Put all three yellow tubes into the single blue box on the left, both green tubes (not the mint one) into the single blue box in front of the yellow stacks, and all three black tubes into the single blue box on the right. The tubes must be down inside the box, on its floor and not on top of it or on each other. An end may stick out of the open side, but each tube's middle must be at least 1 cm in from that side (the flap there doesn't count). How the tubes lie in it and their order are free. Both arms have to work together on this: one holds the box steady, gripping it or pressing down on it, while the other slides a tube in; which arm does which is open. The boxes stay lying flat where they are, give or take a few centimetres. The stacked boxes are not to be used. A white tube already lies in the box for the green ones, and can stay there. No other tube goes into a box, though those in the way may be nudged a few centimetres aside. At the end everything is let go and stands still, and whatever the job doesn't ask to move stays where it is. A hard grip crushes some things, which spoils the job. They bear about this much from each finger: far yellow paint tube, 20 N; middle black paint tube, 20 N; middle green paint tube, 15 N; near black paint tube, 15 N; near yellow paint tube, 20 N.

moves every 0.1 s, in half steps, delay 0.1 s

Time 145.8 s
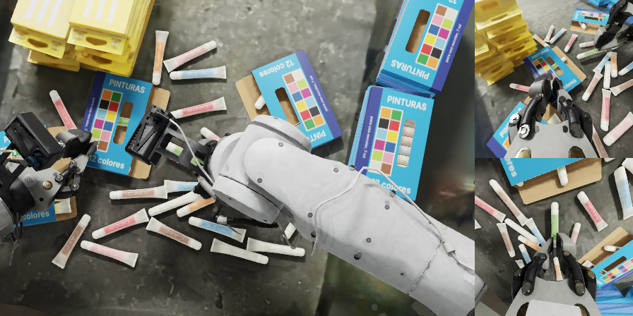C580 R489758293471594517551500586004e571688238 L452753299568542560566502425000e371664233

R450476484491490481500
R461500489493492486500
R487510494495496491500e471482516
R492502499e492484512
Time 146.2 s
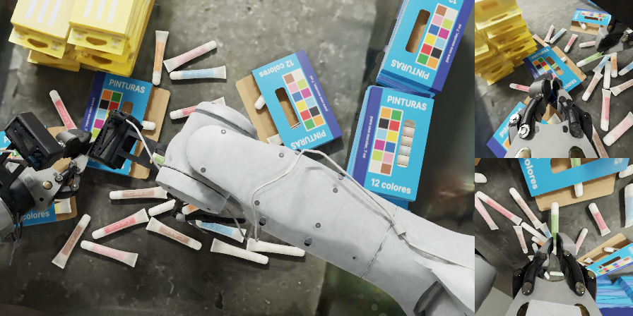C580 R482755290482598509547500588004e560685243 L452753299568542560566502425000e371664233

R500496504
hold
hold
hold
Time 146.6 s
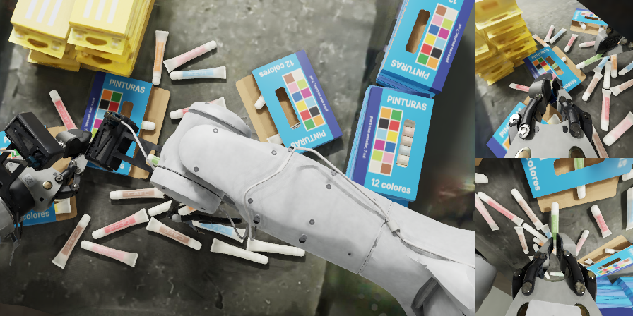C580 R481755290483598509546500589004e559683245 L452753299568542560566502425000e371664233

R497506503
R495516502
R492518503
R490518502
R485512504e484486511
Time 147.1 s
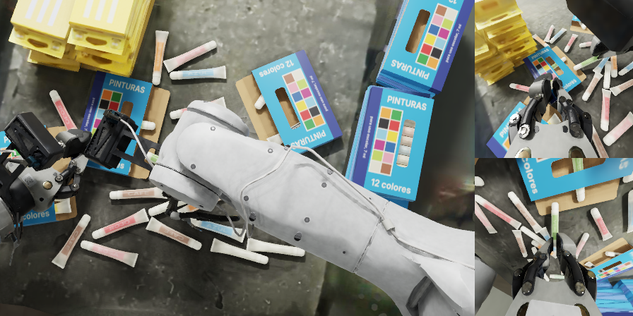C580 R480757291483598509546500589004e557683245 L452753299568542560566502425000e371664233

R482508505e481482513
R481500513
R476500515
R470504513504500506500
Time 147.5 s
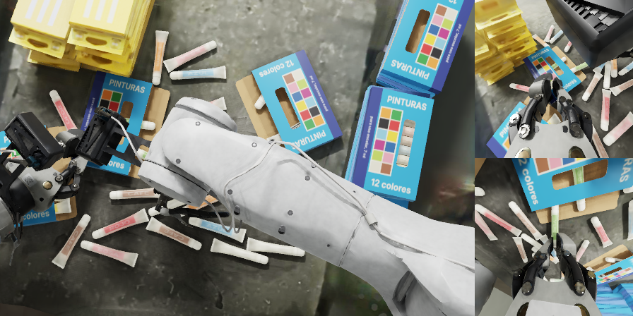C580 R478759292483598509546500589004e554681246 L452753299568542560566502425000e371664233

R470506513507500514500
R473510512505500513500
R475510513503500508500
R478506510502500505500
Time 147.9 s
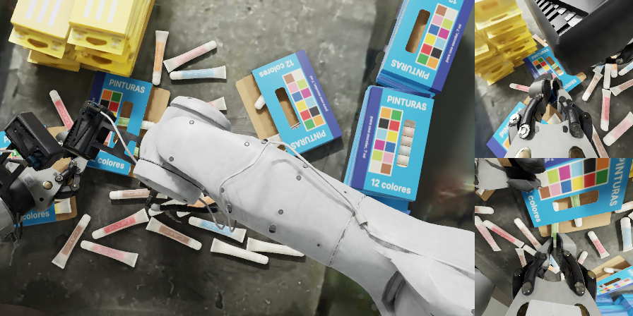C580 R471760296475596513546500589004e551682246 L452753299568542560566502425000e371664233

R480502506
R490502502
R496500500
hold
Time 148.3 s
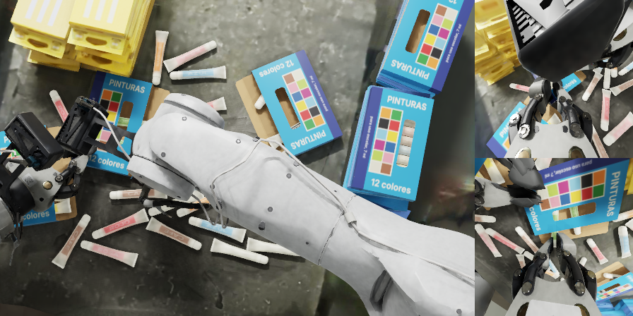C580 R468760297474596513546500589004e549682246 L452753299568542560566502425000e371664233

hold
R498500499502500501512
R498500499502500501512
R510502491502500505508
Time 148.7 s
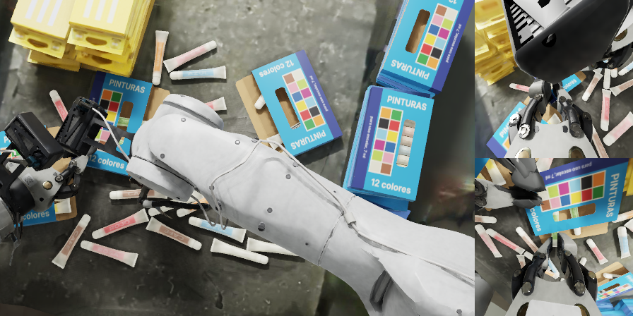C580 R468760297473595514546500589011e550682245 L452753299568542560566502425000e371664233

R525506489504502511500
R534506487504502506500
R533502484
R518500488
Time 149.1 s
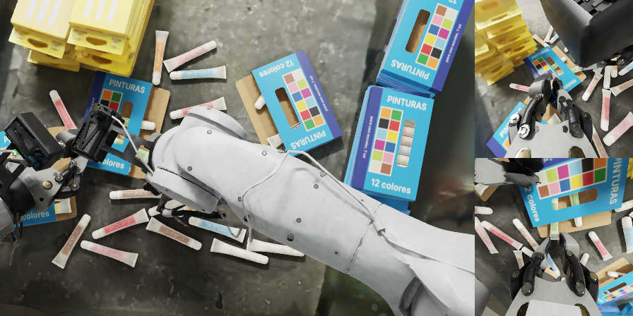C580 R472761295469594516547500588015e557684244 L452753299568542560566502425000e371664233

R507502494
hold
hold
hold
R500502496500500500491
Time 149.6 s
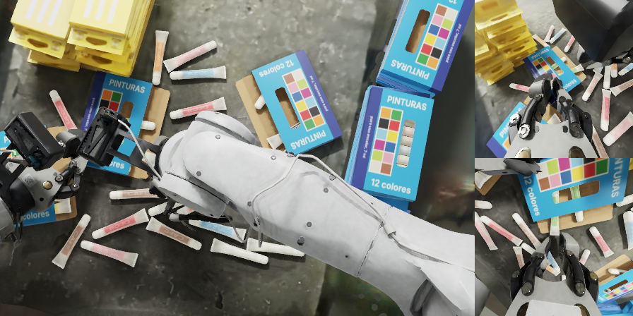C580 R474761294469594516547500588015e559685244 L452753299568542560566502425000e371664233

R498502490500500500491
R488502497500500500495
R480502506
R475500511
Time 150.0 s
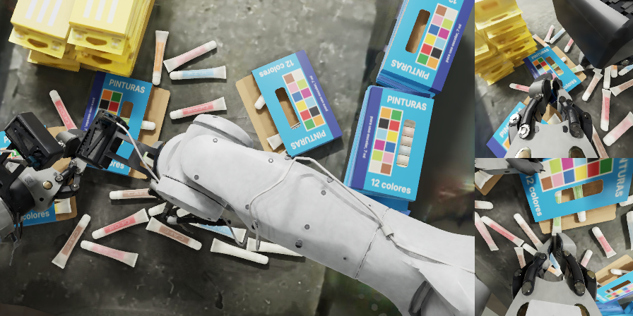C580 R473761294469594516547500588004e558685244 L452753299568542560566502425000e371664233

R475498511
R483498508
R489496506
R513482506
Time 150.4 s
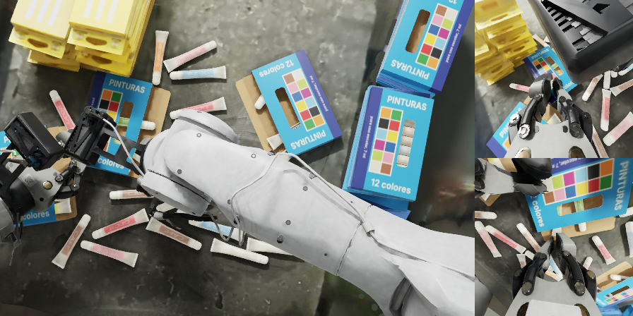C580 R469762295470594516547500588004e554684244 L452753299568542560566502425000e371664233

R531468503
R526476505
R509490504
R499496502
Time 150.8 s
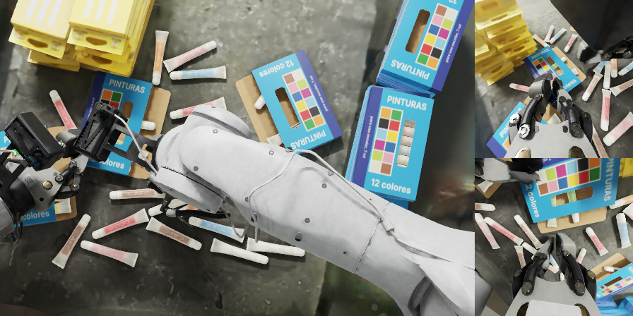C580 R473758295469594516547500588004e558684244 L452753299568542560566502425000e371664233

R499496502
R499496502
R499496502
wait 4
R521484496500500500540 L488486501497500501540
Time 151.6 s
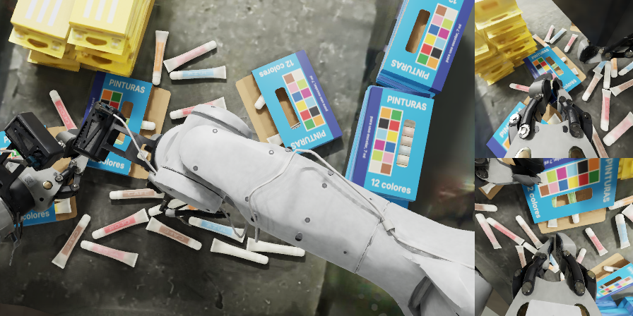C580 R473758295469594516547500588004e560683244 L452753299568542560566502425000e370663232

R542470490500500500540 L478472505497500501540
R572454480502500501534 L449454497497500507540
R590446465502500501515 L432442485495500511521
R604444459501500503506 L418438477492500512508
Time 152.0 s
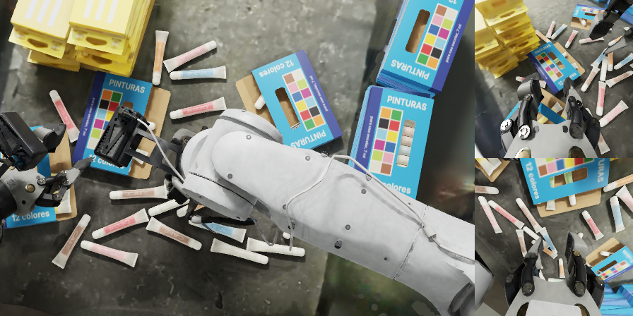C580 R483751292469594516547500588046e571681242 L445749296566548558565501424045e367656229

R605444455 L414438473492500512500
R611446453 L409438473492500514500
R611446453 L410440471492500514500
R610448455502500501500 L413442474494500515500
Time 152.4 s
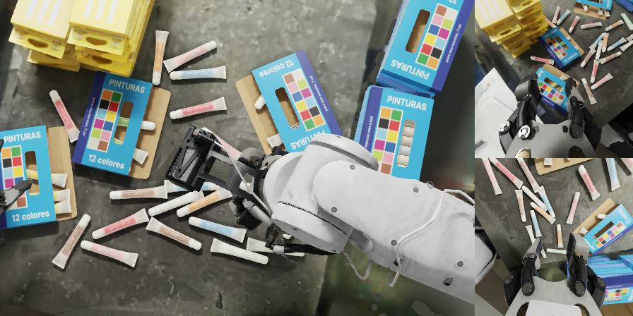C580 R505740282468593516547501588049e593676233 L427739288561559552565500424049e361640217

R609450457 L415446475494500515500
R597458460504500502500 L427452481495498511500
R586464464 L437460483495498511500
R565476472 L453472488497500507500e508460482
